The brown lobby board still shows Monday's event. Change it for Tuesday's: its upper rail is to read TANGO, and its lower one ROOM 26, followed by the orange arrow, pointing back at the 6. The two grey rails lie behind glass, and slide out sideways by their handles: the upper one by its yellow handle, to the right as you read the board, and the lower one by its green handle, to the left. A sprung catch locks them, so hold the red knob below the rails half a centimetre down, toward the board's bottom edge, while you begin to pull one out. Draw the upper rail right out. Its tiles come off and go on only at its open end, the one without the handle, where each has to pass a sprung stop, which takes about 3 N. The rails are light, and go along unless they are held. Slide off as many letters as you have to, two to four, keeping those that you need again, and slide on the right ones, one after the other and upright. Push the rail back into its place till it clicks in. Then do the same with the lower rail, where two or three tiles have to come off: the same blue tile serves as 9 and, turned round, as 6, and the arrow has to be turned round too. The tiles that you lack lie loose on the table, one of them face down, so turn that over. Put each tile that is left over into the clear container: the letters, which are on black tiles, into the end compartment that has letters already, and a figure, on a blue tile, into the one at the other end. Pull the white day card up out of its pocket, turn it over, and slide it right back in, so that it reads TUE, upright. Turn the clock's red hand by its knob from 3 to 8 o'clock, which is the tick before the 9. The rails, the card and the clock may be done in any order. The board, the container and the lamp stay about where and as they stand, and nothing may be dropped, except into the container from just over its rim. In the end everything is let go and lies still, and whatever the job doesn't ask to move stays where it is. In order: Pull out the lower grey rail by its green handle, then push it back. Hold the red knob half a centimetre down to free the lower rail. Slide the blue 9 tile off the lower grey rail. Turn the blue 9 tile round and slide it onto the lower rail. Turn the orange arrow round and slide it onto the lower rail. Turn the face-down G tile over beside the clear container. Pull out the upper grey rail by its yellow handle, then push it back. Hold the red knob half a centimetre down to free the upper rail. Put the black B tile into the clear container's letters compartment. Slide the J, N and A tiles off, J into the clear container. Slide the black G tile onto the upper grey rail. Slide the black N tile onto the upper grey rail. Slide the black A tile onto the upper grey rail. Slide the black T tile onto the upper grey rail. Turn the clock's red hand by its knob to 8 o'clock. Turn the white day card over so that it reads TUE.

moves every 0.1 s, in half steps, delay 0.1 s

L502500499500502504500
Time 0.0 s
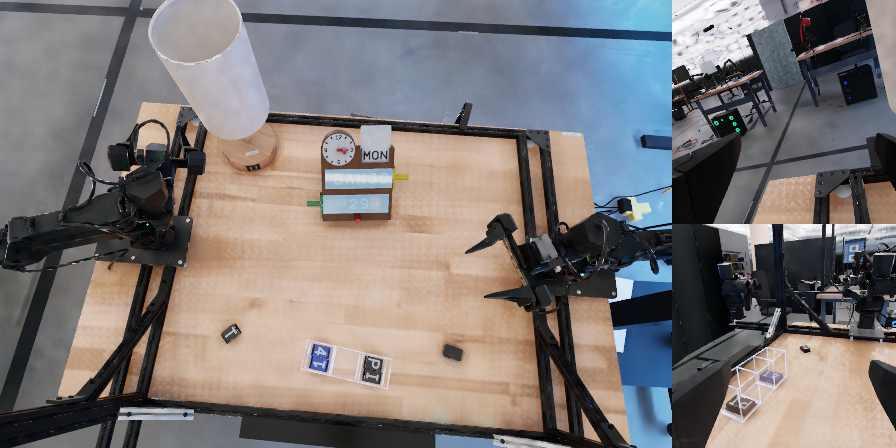C570 R565673289404500472472505596080 L407675371484500599592536515080

L508498499497506519500
L517498495493510542500
L525496492490516560500
L530494490490520576500
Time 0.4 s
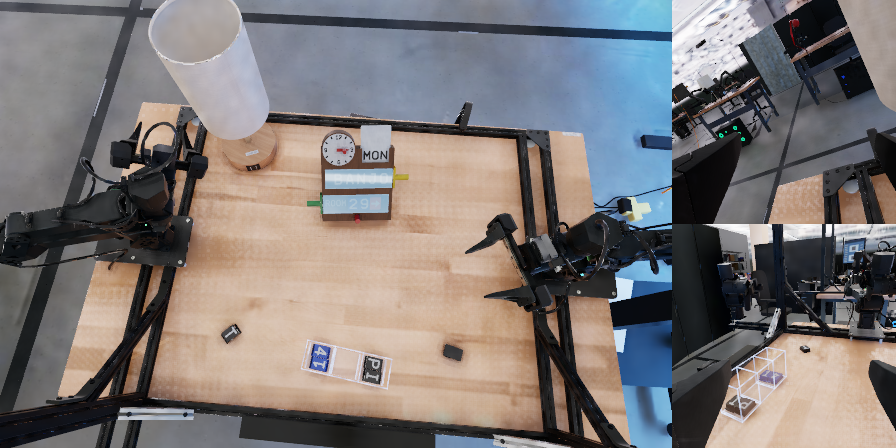C570 R565673289404500472472505596080 L410674370490501599584553508080

L531490487495524587500
L534488484498528596500
L535484481503528602500
L535482481508528603500
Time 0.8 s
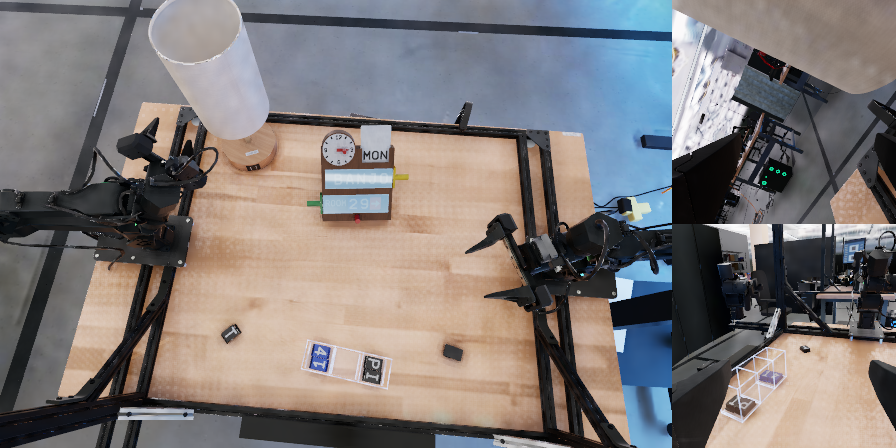C570 R565673289404500472472505596080 L418672368506502600537593495080

L533480480513528599500
L531478481514526592500
L527480482517524582500
L522482485517520567500
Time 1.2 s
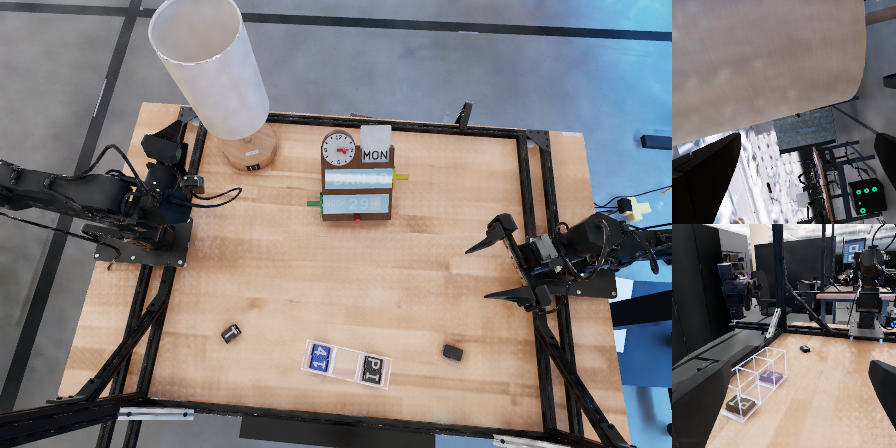C570 R565673289404500472472505596080 L426668363525504597466594505080

L518486486514516550500
L510490492510508530500
L503496497505504511500
hold
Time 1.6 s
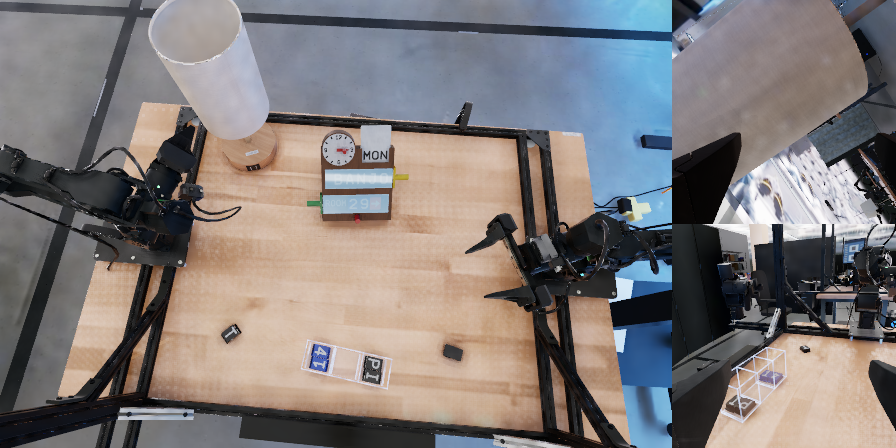C570 R565673289404500472472505596080 L429666361531504595445582515080

hold
hold
hold
L504500498497500499500
L513500495493502494500
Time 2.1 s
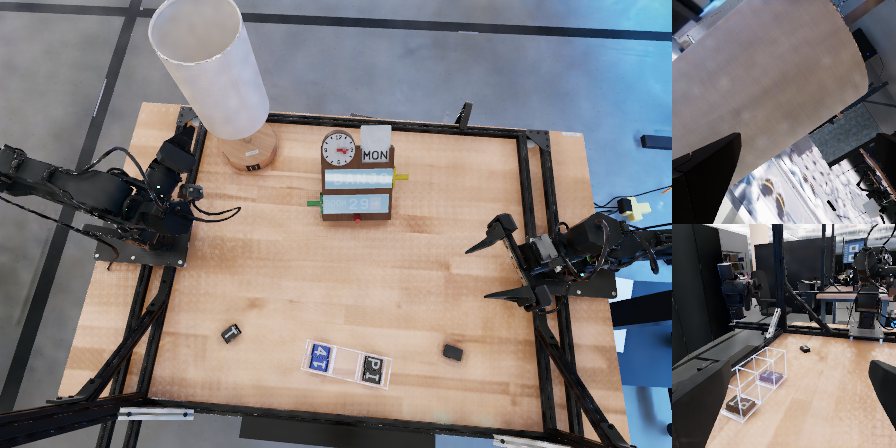C570 R565673289404500472472505596080 L430666361532504595445582515080

L526500489486504488500
L539502484480506482500
L551504477476508478500
L561508470470508475500
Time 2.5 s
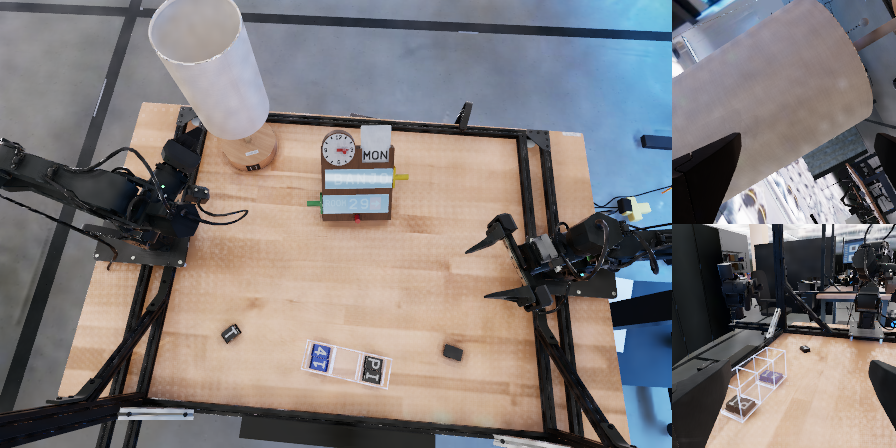C570 R565673289404500472472505596080 L435666359535511593453588508080

L572514464465506473500
L579520456460504471500
L585528450455502471500
L587536443454498473500
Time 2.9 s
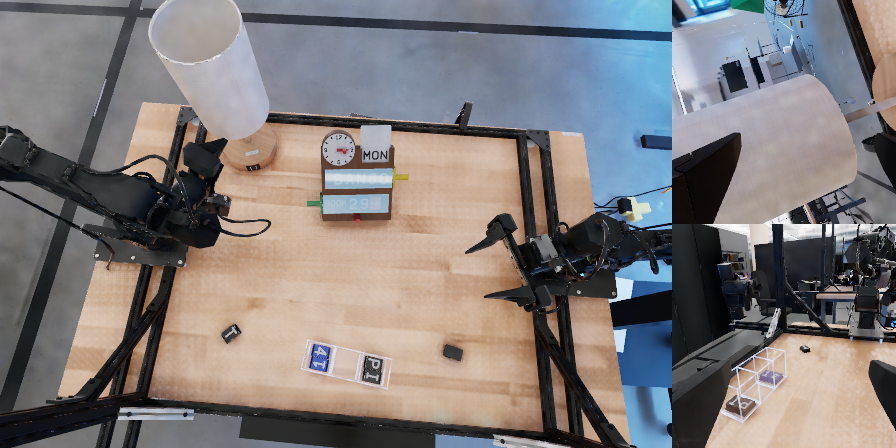C570 R565673289404500472472505596080 L450669351542526587469594487080

L585544439455496475500
L582550436455492475500
L577554436456490477500
L570556434457488481500
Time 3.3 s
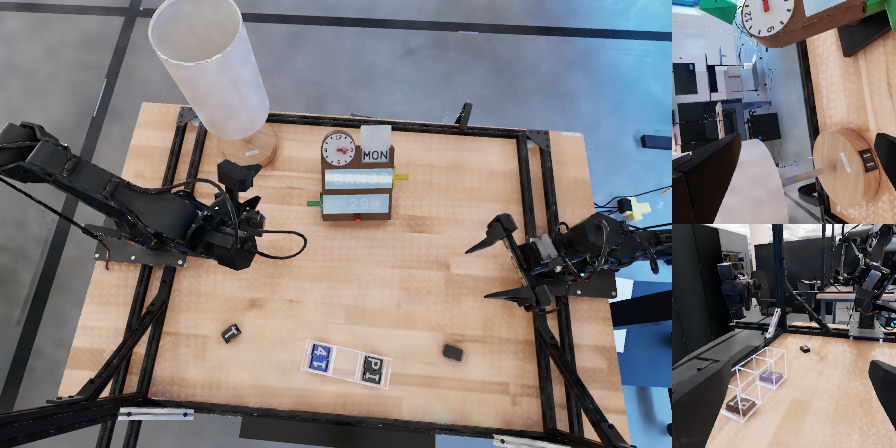C570 R565673289404500472472505596080 L468680338545547576489588453080

L561558438463488485500
L551554446469488487500
L540546455474490489500
L527536467480492493500
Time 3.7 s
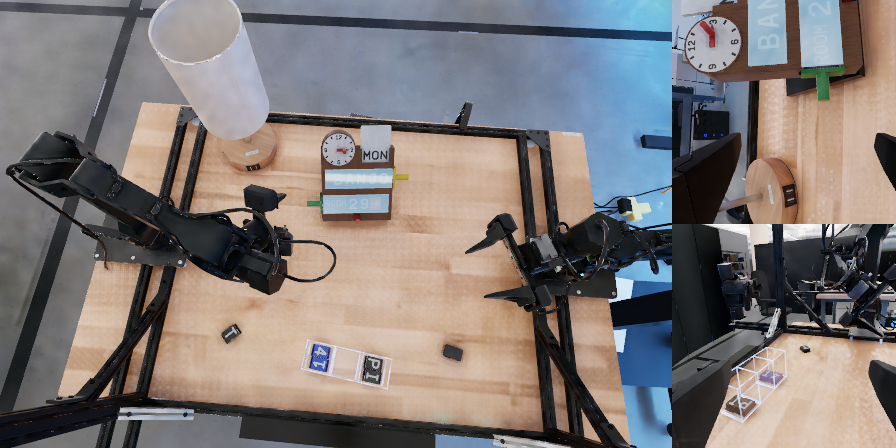C570 R565673289404500472472505596080 L477690329544558569500577436080

L516522481488496496500
L505510491
L501502497
hold
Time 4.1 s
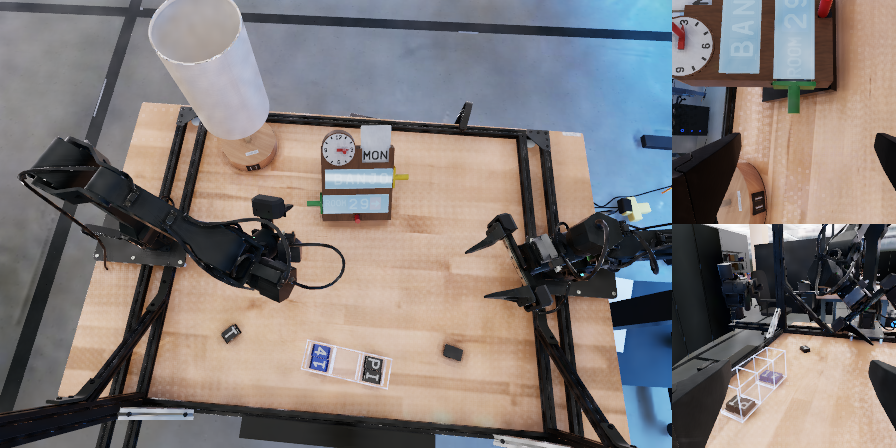C570 R565673289404500472472505596080 L480694325543562566504571430080

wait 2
L503504503
L510516513
L517530525501500502500
L522540538
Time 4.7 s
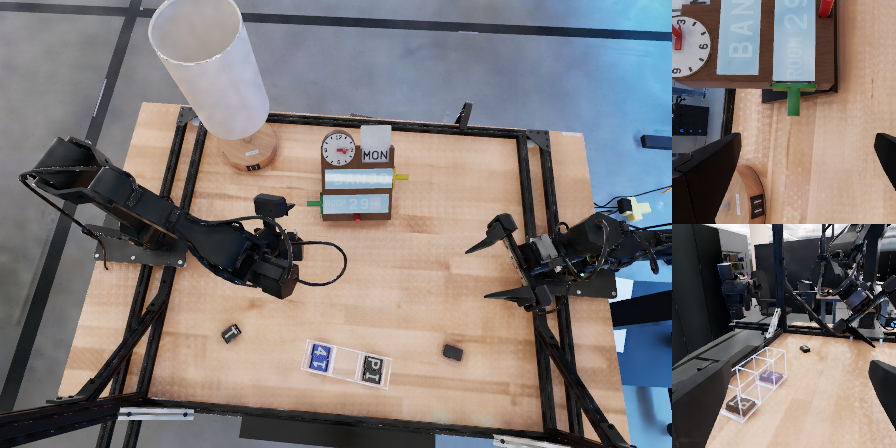C570 R565673289404500472472505596080 L482697328543562566504571430080

L525542546502500504500
L522542549
L518536549
L512528540503502501500
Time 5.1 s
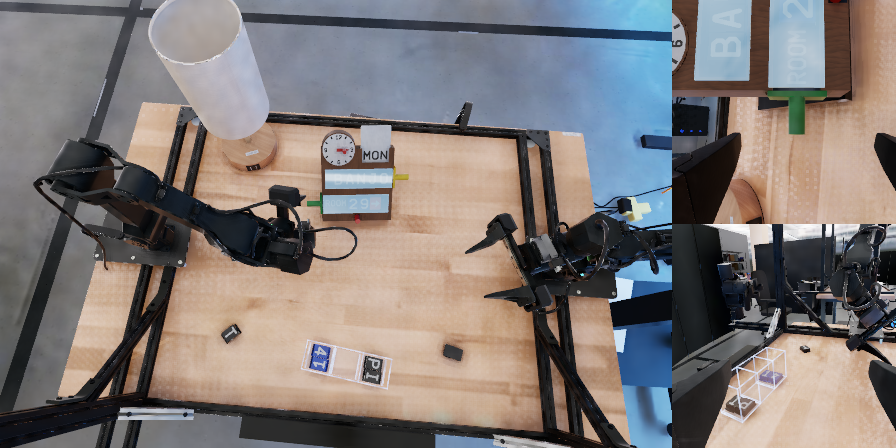C570 R565673289404500472472505596080 L486704336542562566503572431080

L507516527
L502508510
hold
hold
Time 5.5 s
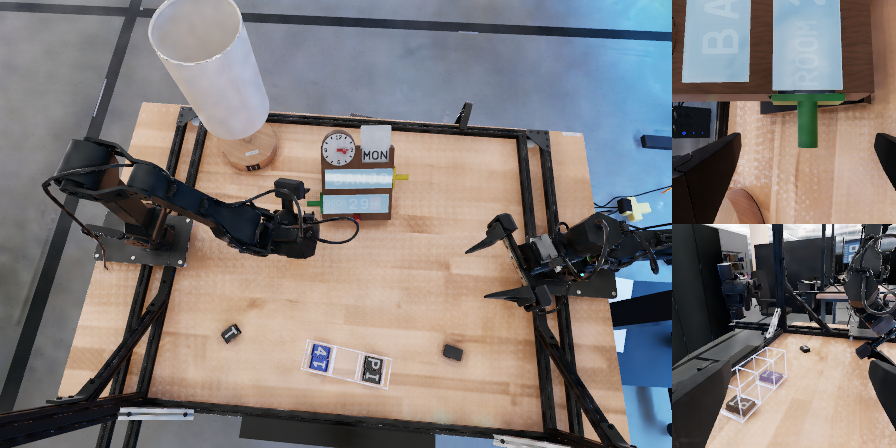C570 R565673289404500472472505596080 L487707341542561567502573432080

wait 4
R498500501
R497498503501504497500
R493498509503506492500
R489498515504510490500
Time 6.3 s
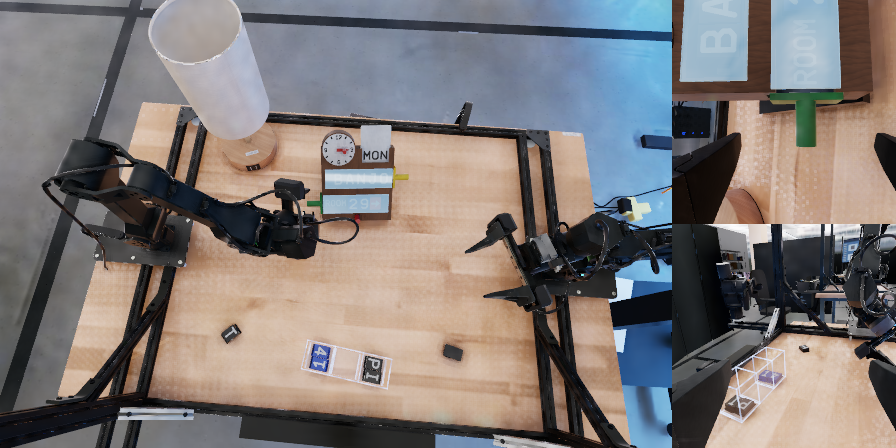C570 R564673290404501474474505596080 L487707341542562566501573432080

R484496519507512486500
R481494521509514485500
R474496526512518482500
R468498528513520479500
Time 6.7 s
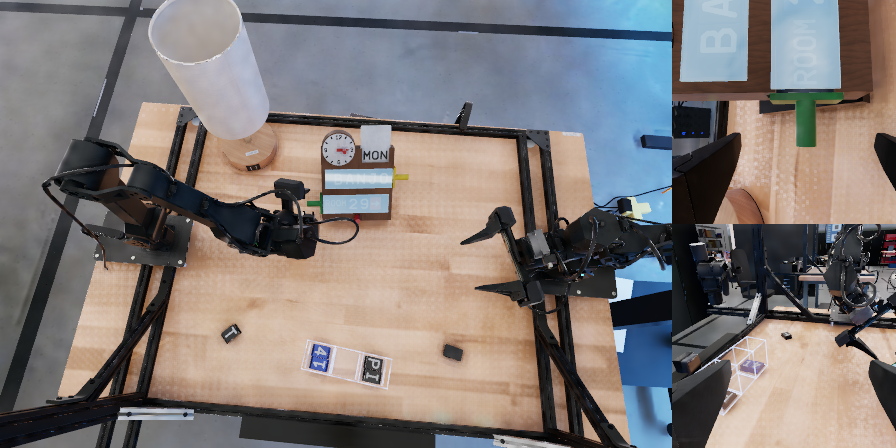C570 R560672294402514484484502599080 L487707341542562566501573432080

R465500530516520476500
R459504532517520473500
R455506534519522473500
R451510533521522472500
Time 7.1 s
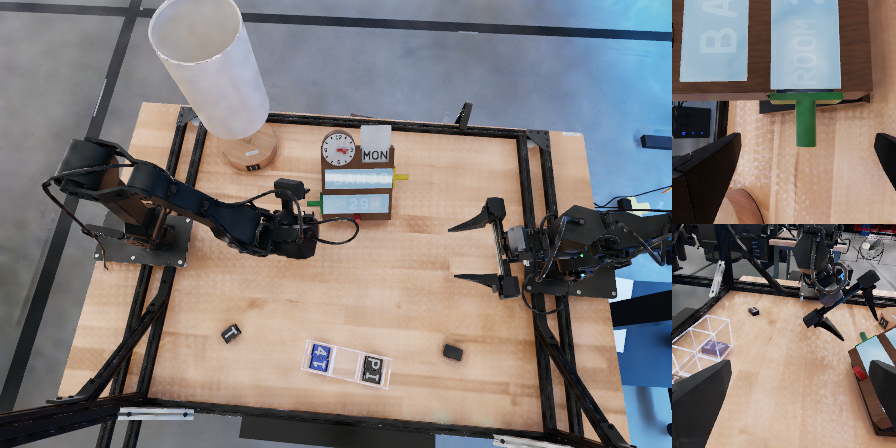C570 R553673300405530498496493600080 L487707341542562566501573432080

R449516534525520470500
R447522533526520470500
R444524532528518469500
R443530530528518469500
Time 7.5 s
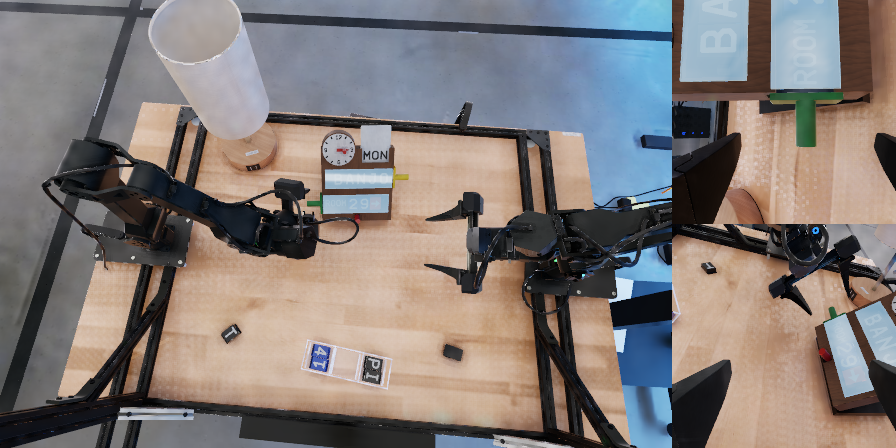C570 R543678307415549518507475597080 L487707341542562566501573432080

R444534527529516471500
R447538524529514471500
R449540523527514471500
R453542522528512473500
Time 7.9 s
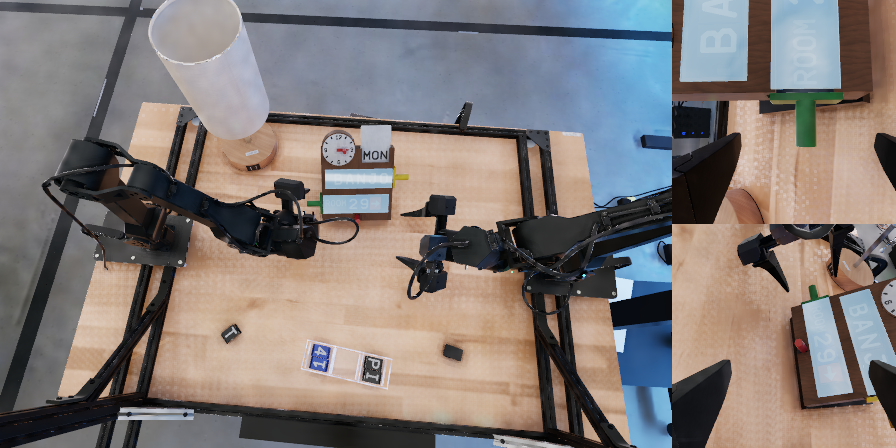C570 R532686313429560538509455589080 L487707341542562566501573432080

R457544518527510476500
R464542513525506477500
R470540512521506478500
R474534511518504482500
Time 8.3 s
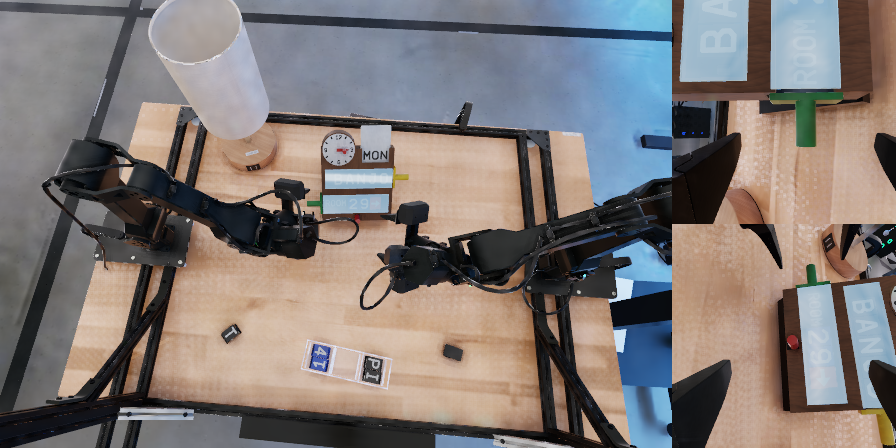C570 R524696317443563554504437578080 L487707341542562566501573432080

R479528507516504487500
R485522506511502491500
R493514503506502493500
R496506502
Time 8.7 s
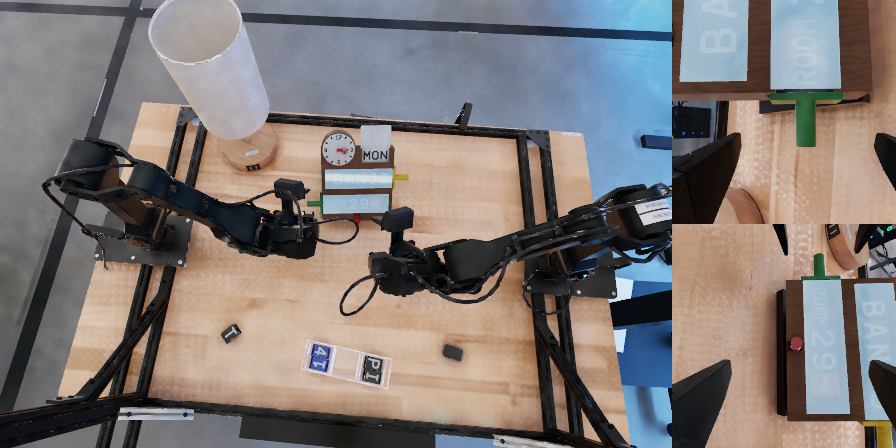C570 R521701318449562560500431572080 L487707341542562566501573432080

hold
hold
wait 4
R493514514
R474542543
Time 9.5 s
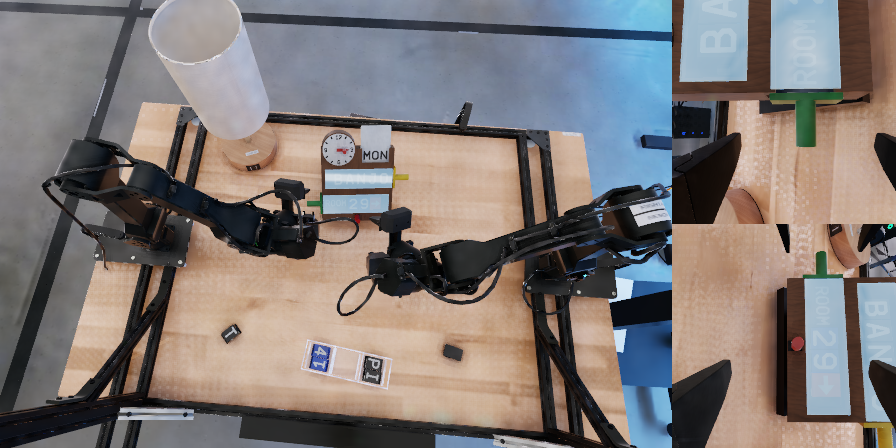C570 R521701318450562560500430572080 L487707341542562566501573432080

R465564568503500501500
R473556561
R490526528
R498506505
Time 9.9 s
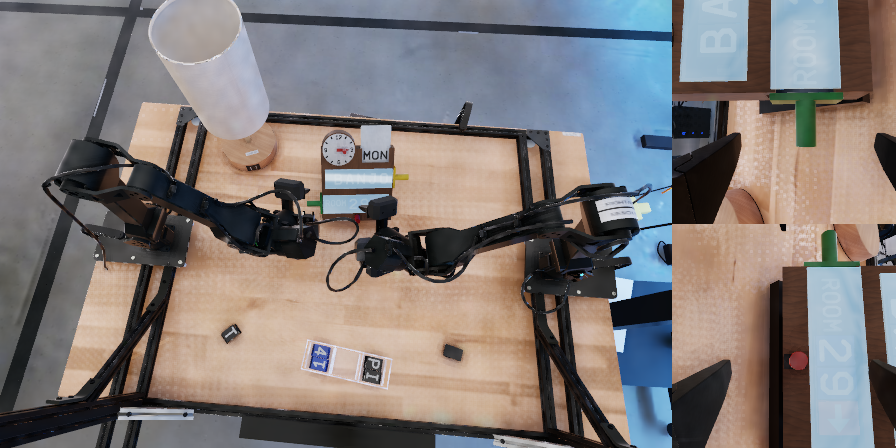C570 R516711329450561561500429571080 L487707341542562566501573432080

hold
hold
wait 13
R497506503500498500460 L504504505500500500460
R495510509499498498460 L508508508499500498460
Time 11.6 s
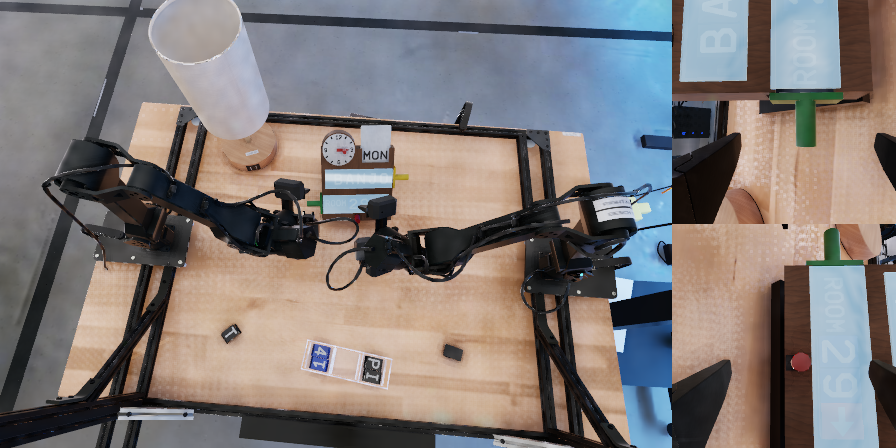C570 R515712329449561561500430571074 L487707341542562566502573431074

R494510511500500500460 L508510508500500500460
R496510510500500500475 L506510508500500500480
R496508510500500500487 L506510508500500500492
R495508509 L505508507
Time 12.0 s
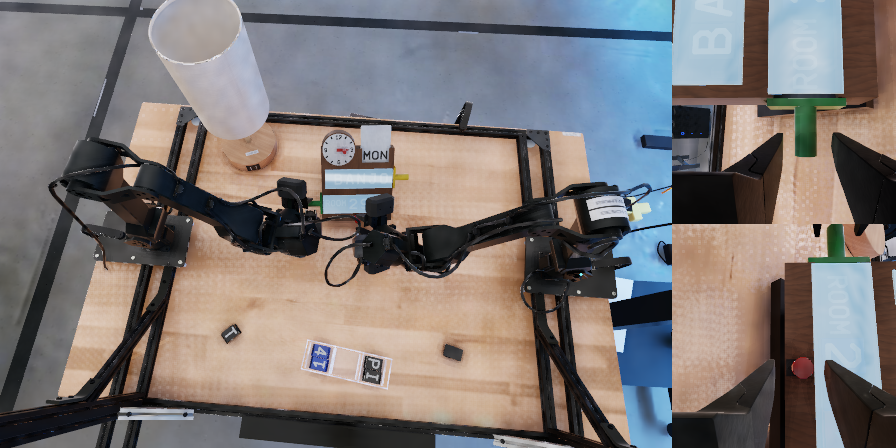C570 R515714331449562560500430571026 L489709342543561566502573431028

R495506509 L504508505
R496506506 L502508506
R494504507 L502506506
R496506506 L502506506
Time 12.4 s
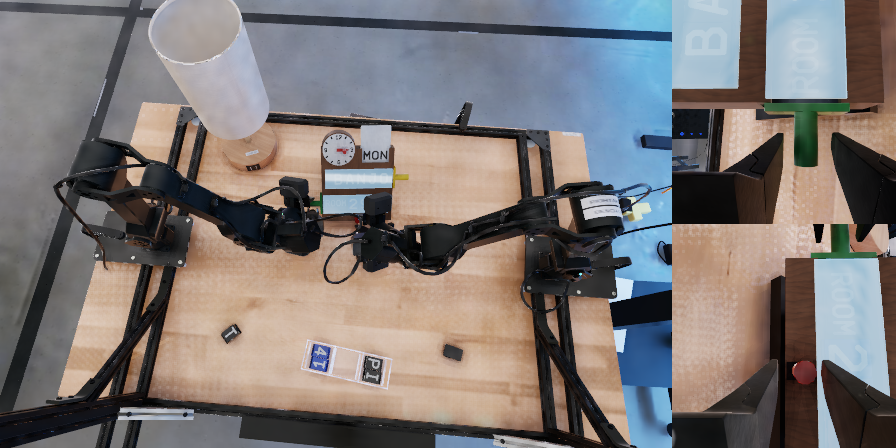C570 R514715333449562560500430571024 L490710344543561566502573431028

R496504506 L502504504
R499502503 L502502504
R500502500
R498502496
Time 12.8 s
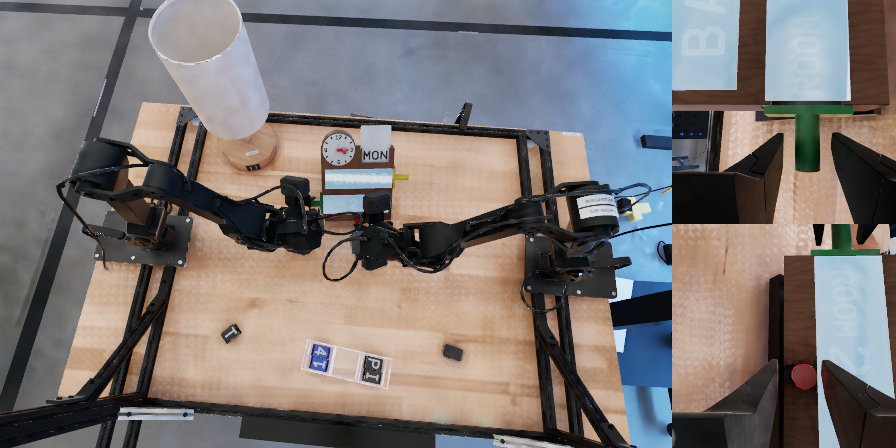C570 R514716334449562560500430571024 L490711344543561566502573431028

R500504496
hold
R499502498 L500500500500500500472
R499504498 L500500500500500500472
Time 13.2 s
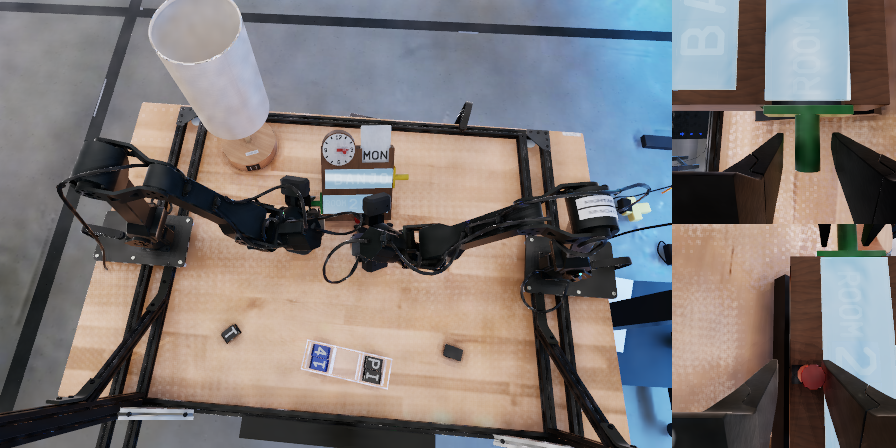C570 R514717333449562560499430571024 L490711344543561566502573431022

R498504496 L500500500500500500484
R500504496 L500500500500500500486
L500500500500500500486
R501502497 L501500497500500500487
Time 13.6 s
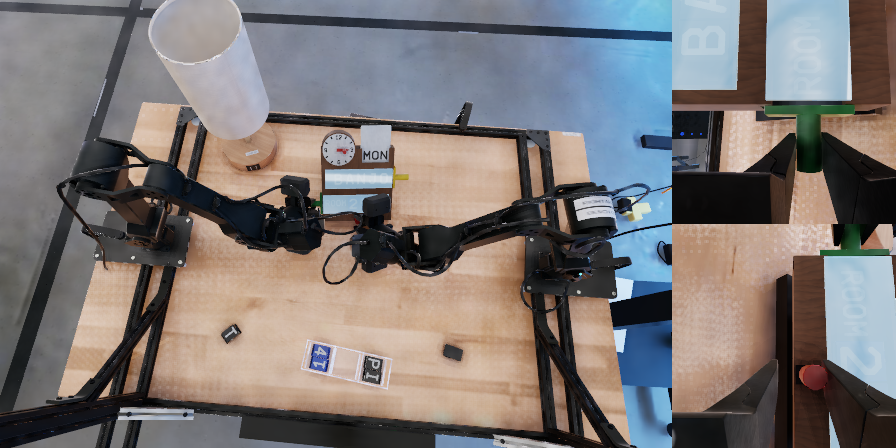C570 R514717332449562560500430571024 L490711344543561566502573431014

R501504497
R500506496
R500504496
R499502498
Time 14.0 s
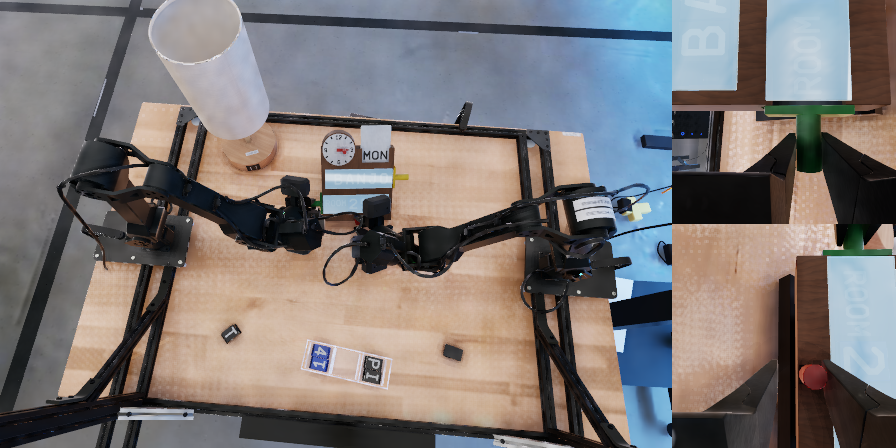C570 R514718332449561560500430571024 L490711344542561567502573432014

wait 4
L496500502
L496500500
L494502500
L494500500
L494500500
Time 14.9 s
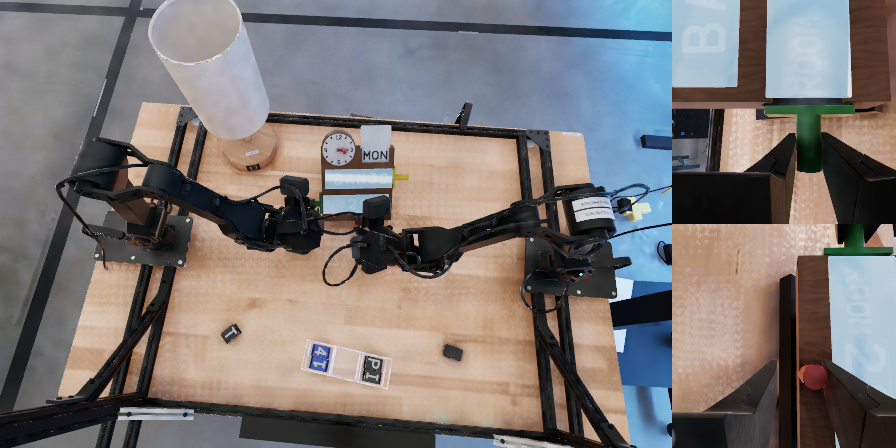C570 R514718332449561561500430571024 L490711344543561567502573431014

L494502500
L493502499
L493500499
L493500499
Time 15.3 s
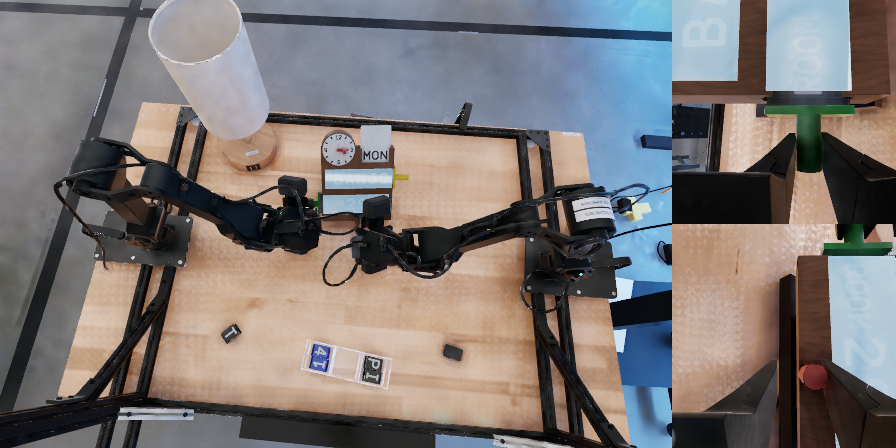C570 R514718332449561561500430571024 L489711344543561567502573432014

L492502501
L492502501
L493502499
hold
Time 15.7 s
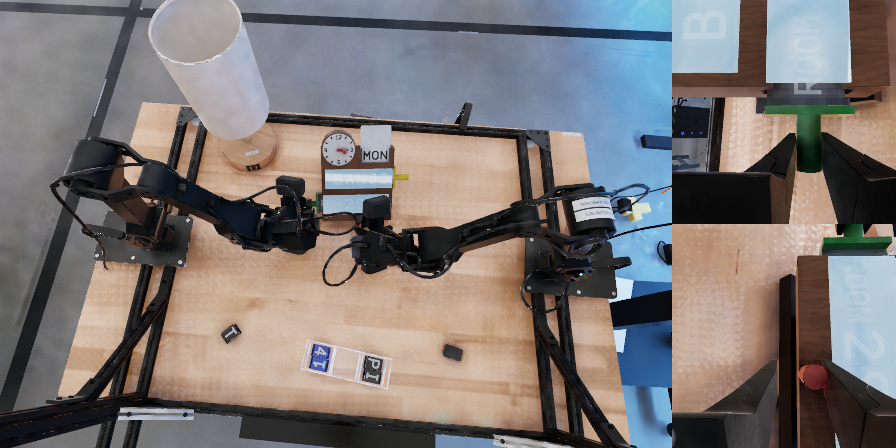C570 R514718332449561561500430571024 L487711344543561567502573431014

hold
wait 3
R501496502 L487500501
R500490504 L476500499
R499488507 L470502500
